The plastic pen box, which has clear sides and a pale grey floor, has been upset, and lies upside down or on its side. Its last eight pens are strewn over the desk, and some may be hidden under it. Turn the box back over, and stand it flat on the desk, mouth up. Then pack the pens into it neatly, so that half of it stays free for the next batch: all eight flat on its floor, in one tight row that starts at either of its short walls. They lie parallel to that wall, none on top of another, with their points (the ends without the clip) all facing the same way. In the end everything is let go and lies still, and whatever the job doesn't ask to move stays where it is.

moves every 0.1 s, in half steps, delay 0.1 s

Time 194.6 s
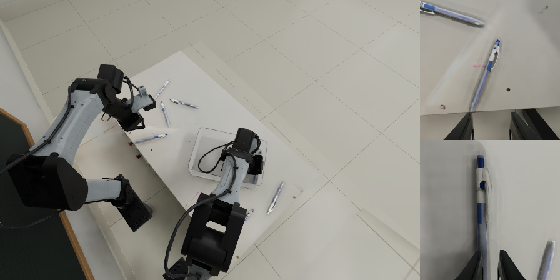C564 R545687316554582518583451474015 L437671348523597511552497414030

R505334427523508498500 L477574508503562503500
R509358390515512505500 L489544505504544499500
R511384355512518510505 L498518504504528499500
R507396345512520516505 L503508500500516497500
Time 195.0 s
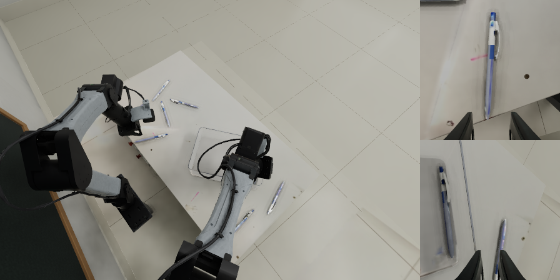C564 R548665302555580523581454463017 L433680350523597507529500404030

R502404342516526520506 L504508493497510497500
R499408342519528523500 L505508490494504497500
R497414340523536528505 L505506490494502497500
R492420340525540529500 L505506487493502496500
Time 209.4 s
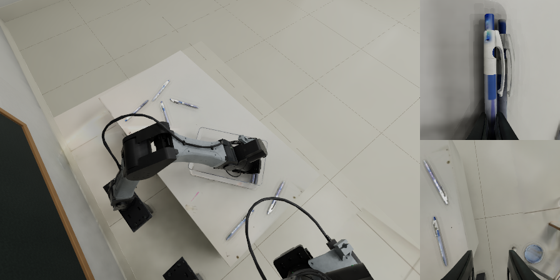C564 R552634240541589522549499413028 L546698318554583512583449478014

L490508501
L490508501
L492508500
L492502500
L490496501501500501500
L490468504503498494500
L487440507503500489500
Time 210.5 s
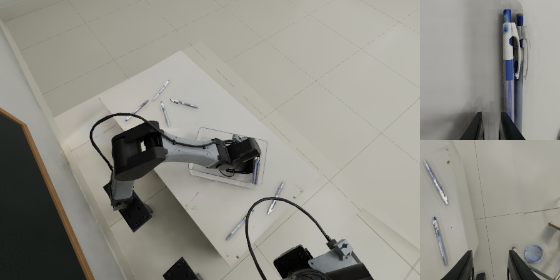C564 R552634240541589522549499413028 L537692319554583513584450478015

L412354578512506469500
L393376585509508475500
L382398582500500483500
L379410576490492487500
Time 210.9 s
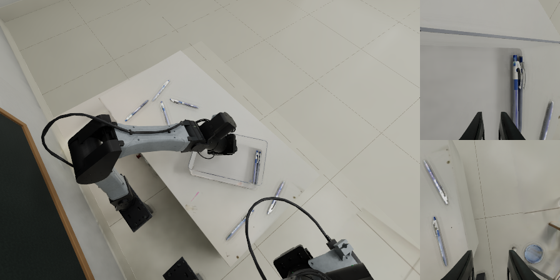C564 R552634240541589522549499413028 L517679334557580517582445482015

L385422565470468498508
L387434558452446507508
L392440555441418520513
L395446558440396529509
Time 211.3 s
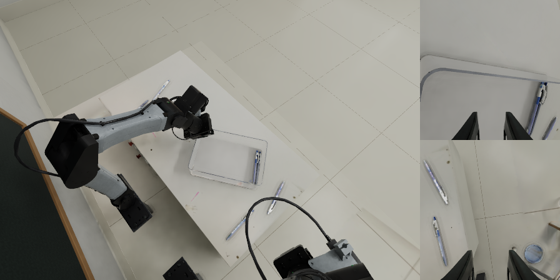C564 R552634240541589522549499413028 L497673347547587514586451516026

L388466554444382542512
L373478552448372552508
L363478553463370560512
L357472555477370563509
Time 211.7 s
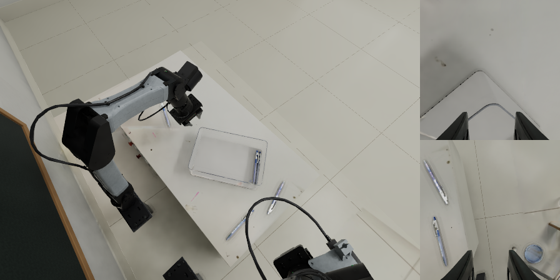C564 R552634240541589522549499413028 L481672358517598505567485573041

L351474558490378559512
L347478559498384557507
L340490566503398544500
L339500575508412534500
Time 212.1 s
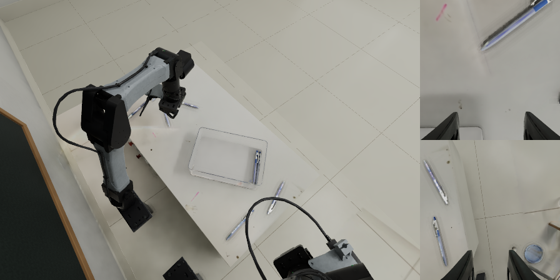C564 R552634240541589522549499413028 L460674368486599497517505598052

L339510580509428524500
L345514586511440517500
L368510581512454513500
L389504575512464510500
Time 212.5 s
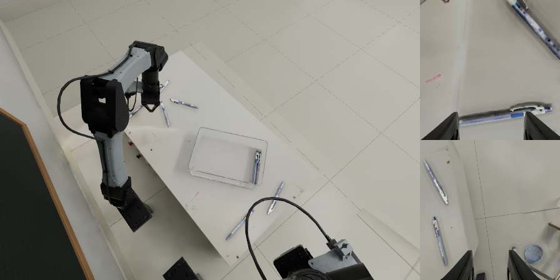C564 R552634240541589522549499413028 L434682380478597488480508598052

L429490556514478509500
L458480540514488506500
L482472522513494505500
L492468518511498503500
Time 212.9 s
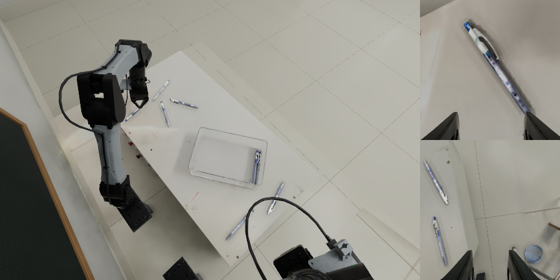C564 R552634240541589522549499413028 L425685385476596486470506595052

L494468517511498503500
L495470515511498503500
L494470511511498503500
L497470511511498503500
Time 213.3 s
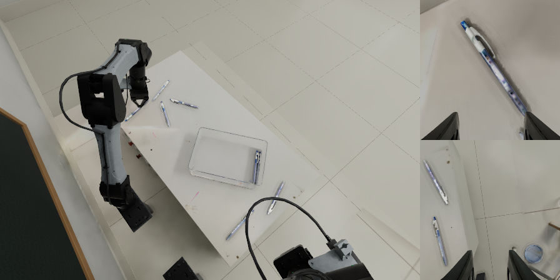C564 R552634240541589522549499413028 L425685386476596487470505595052

L497470511510498502500
L497472508510500502500
L498476504507500502500
L500482500
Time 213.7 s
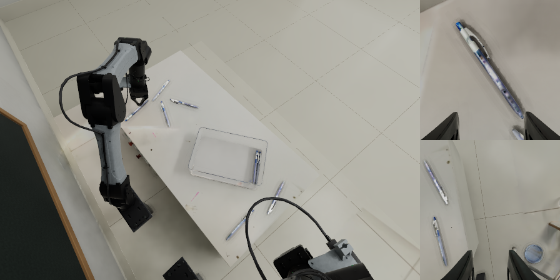C564 R552634240541589522549499413028 L424683387475596490470502595052

L499486499
L499490499
L500496497
hold
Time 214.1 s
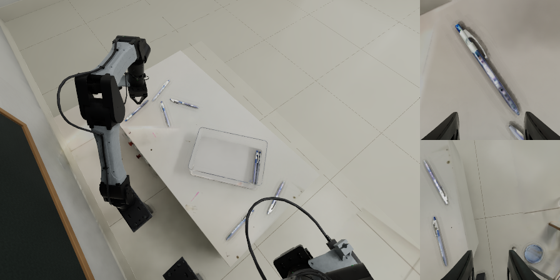C564 R552634240541589522549499413028 L424681388475596492469500595052

hold
L500504497
hold
hold
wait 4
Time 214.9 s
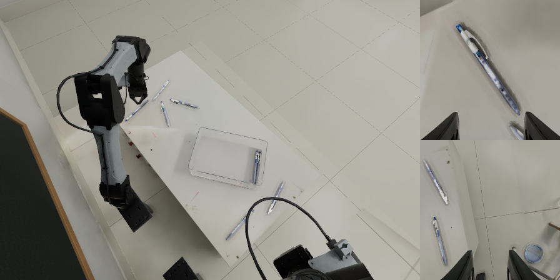C564 R552634240541589522549499413028 L424681387475596491469501595052

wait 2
L497506503
L496512504
L487536507
L480562511
L476580512
L476588515
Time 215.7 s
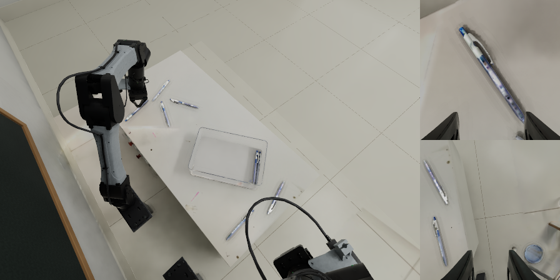C564 R552634240541589522549499413028 L422687385475596488469503595052

L484578515
L491564517507502499500
L495550518507502499500
L495544515
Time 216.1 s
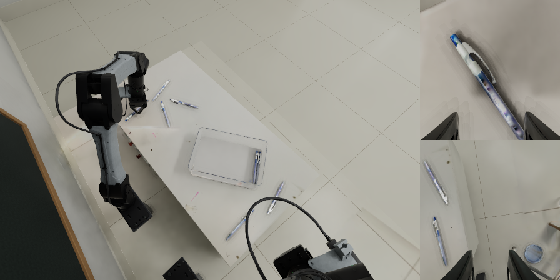C564 R552634240541589522549499413028 L420696384475596489469503595052

L494536514
L495530513
L495524513
L497522508
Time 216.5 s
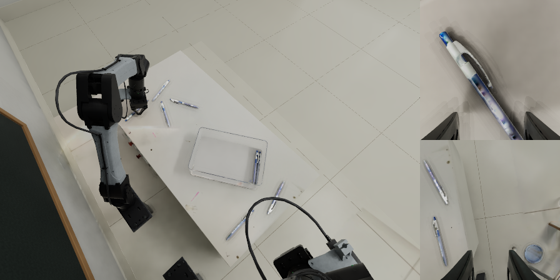C564 R552634240541589522549499413028 L420698385475596491469501595052

L497522506
L497522506
L497520506
L497518503
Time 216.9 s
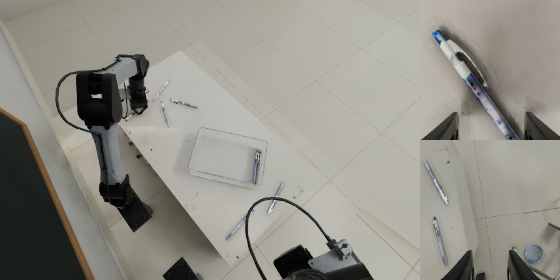C564 R552634240541589522549499413028 L420699386475597492469500595052

L499510501
hold
hold
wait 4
L501502501500500500460
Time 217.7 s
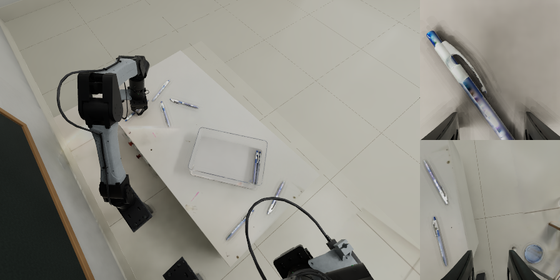C564 R552634240541589522549499413028 L420700386475596491469501595052

L501502501500500500460
L501502499499500499472
L503502497499500499493
hold
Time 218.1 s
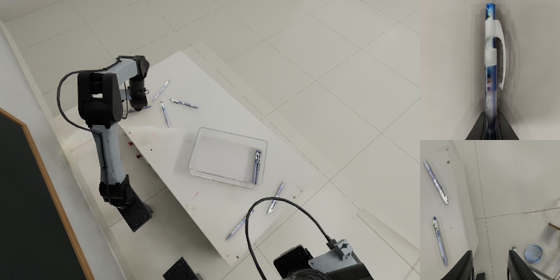C564 R552634240541589522549499413028 L419700386475596492470500595007

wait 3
L501496499
L501490499
L501458499
L501428499504500499500
L501374499511500500500
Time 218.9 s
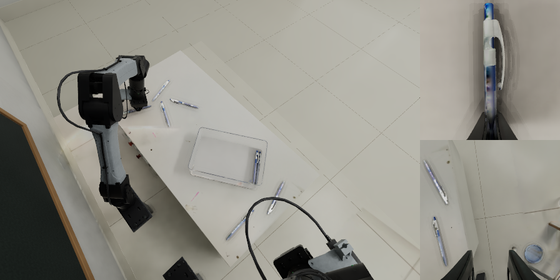C564 R552634240541589522549499413028 L420698387475596491470501595007

L502332496518502499500
L517302489524508496500
L532294478526514495500
L572342445514534489500
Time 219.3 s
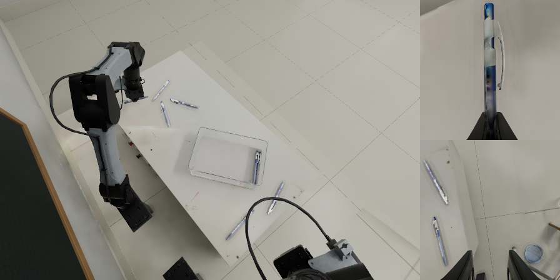C564 R552634240541589522549499413028 L420677388476597501471492595007

L611394420505550485500
L647442399495568480500
L663466393494576476500
L664474394496582473500
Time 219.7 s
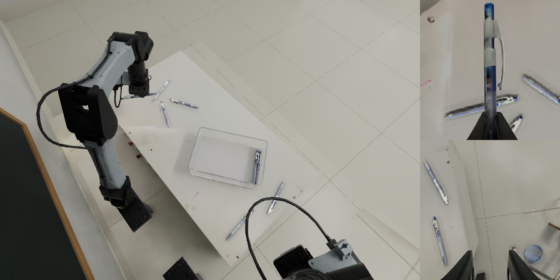C564 R552634240541589522549499413028 L440667376485599505500495600007

L664472400501586469500
L667468408509588466500
L669468411515590464500
L671470413519592462500
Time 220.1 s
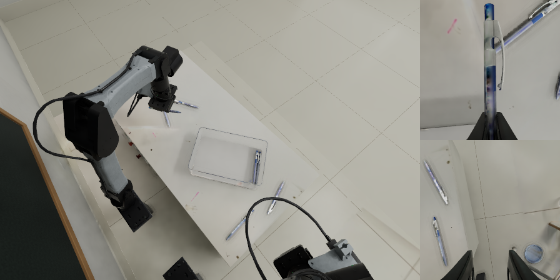C564 R552634240541589522549499413028 L466667359500600505544496590007

L671470413522594462500
L672468417528592463500
L675468417532592461500
L675466417536588460500
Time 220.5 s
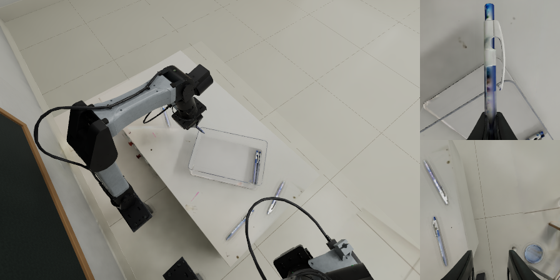C564 R552634240541589522549499413028 L493668344516598506580483558007

L676462419538586459500
L678460423541582459500
L680464423542580460500
L673480433542570463500
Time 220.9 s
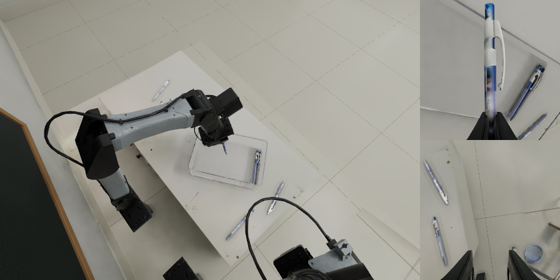C564 R552634240541589522549499413028 L518668328533594507593466514007

L667486441542560463500
L631502467535542467500
L602512486529528470500
L568504505522514474500
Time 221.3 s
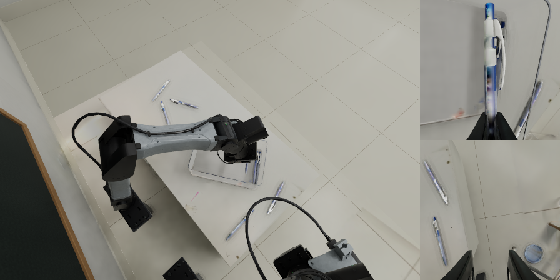C564 R552634240541589522549499413028 L537676316543590507589459483007

L542498512516506476500
L529484511513502479500
L527472511510502482500
L525466509510502485500
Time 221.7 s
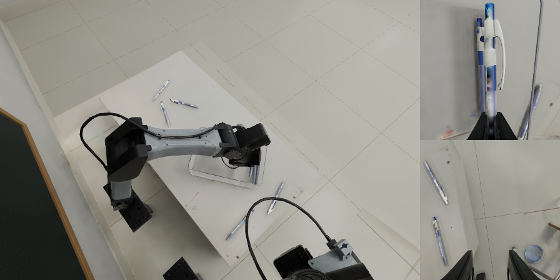C564 R552634240541589522549499413028 L539680317546588509588456480007

L522466509510500485500
L521466508509500486500
L521466508509500486500
L515468507507500487500
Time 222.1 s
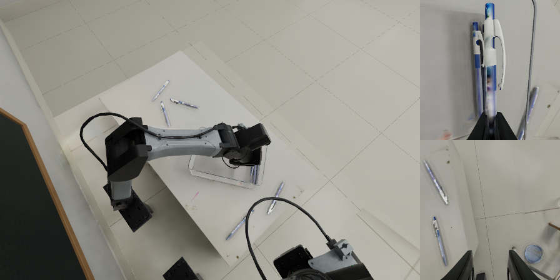C564 R552634240541589522549499413028 L540679318548587510587455479007

L513472505506500489500
L508476503503500492500
L503478500503500494500
L500482500
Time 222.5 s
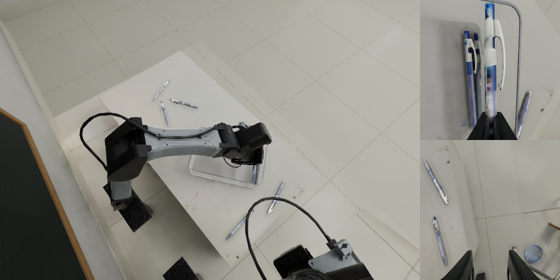C564 R552634240541589522549499413028 L542677319551585512585452478007

L499486499
L499494499
hold
L499504499
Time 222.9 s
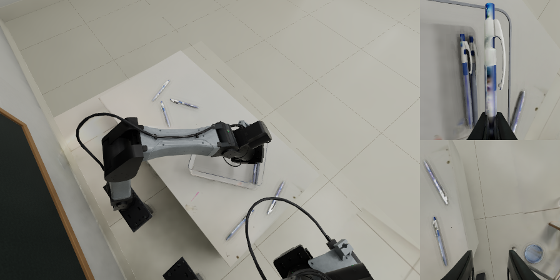C564 R552634240541589522549499413028 L542675319552584513584451478007

L499504499
L500504497
L500504497
L499504499
L499504499
L499504499
L499504499
L497512497
L497522497
L493556496
L490590495
L492610494
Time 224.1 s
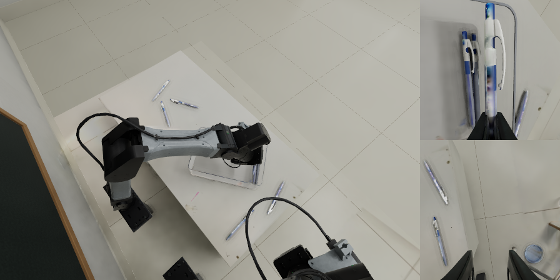C564 R552634240541589522549499413028 L540680318551585512585452478007

L500612497
L514594500
L520574501
L523546503500498494500
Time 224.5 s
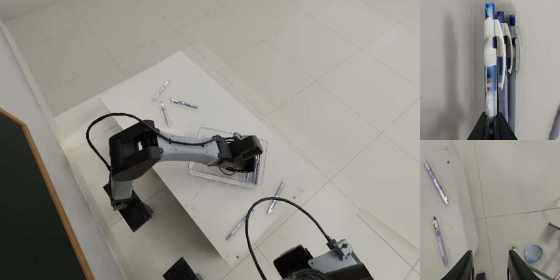C564 R552634240541589522549499413028 L539695317550586512586454477007

L518530502500498494500
L508524503
L504522502
L500524500
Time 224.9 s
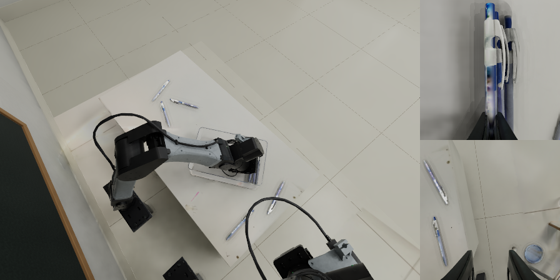C564 R552634240541589522549499413028 L542696317553584512584451477007

L497526500
L496528498
L494526500
L494518500
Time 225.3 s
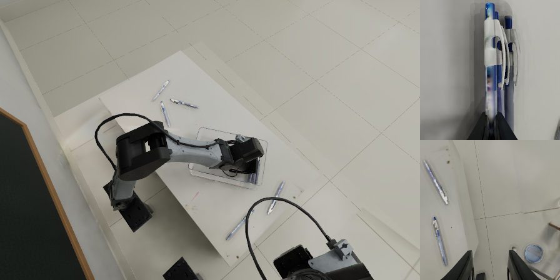C564 R552634240541589522549499413028 L541698317552584512584451477007

L499506501
L499504501
L497504500
L497504500
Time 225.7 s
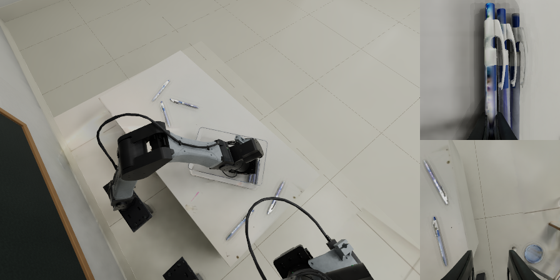C564 R552634240541589522549499413028 L542699317553584512584451478007

L497504500
L497504500
L497504500
L497504500
L497504500
L497504500
L497504500500500503509
L497504500500500503509
L497504500500500503506
L490506501
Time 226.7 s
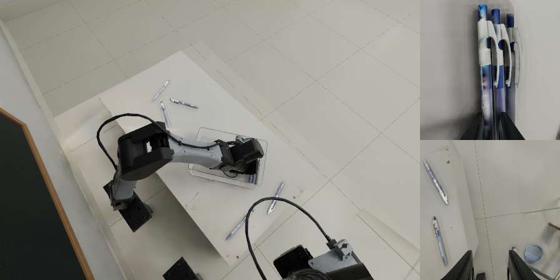C564 R552634240541589522549499413028 L542698317554584512583450478014

L490506501
L492506500
L492502500500500503500
L493494501
L491470503502500496500
L490444504503500489500
L480408511506500480500
L474374516508500473500
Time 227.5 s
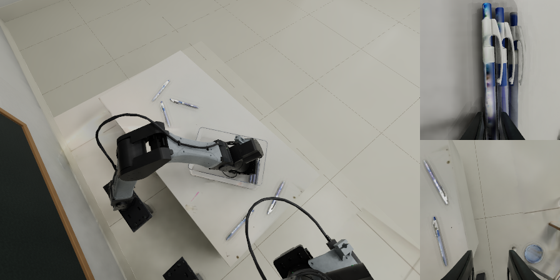C564 R552634240541589522549499413028 L539698316552585512585451478014

L465350541509502466500
L455342560511504465500
L422364574506504472500
L399390576505506482500
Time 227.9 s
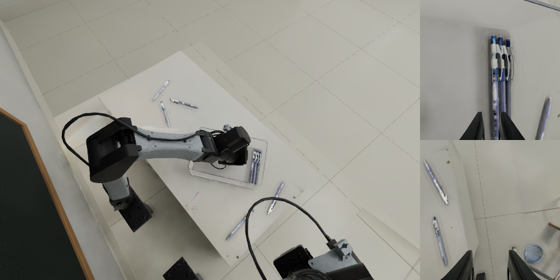C564 R552634240541589522549499413028 L529681326558579518581445480014

L383414577496496498500
L376428576490488512500
L372444574483470535508
L369448577483456552508
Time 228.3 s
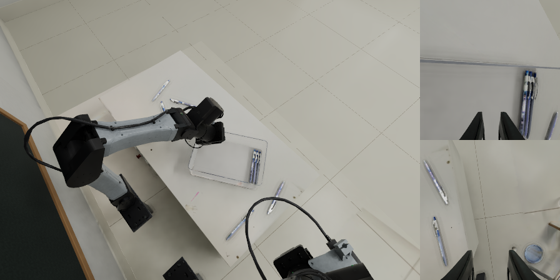C564 R552634240541589522549499413028 L507674342547586520588453494018

L362458578488448566510
L345484581491442578506
L328510580494448572506
L327518582498458559500
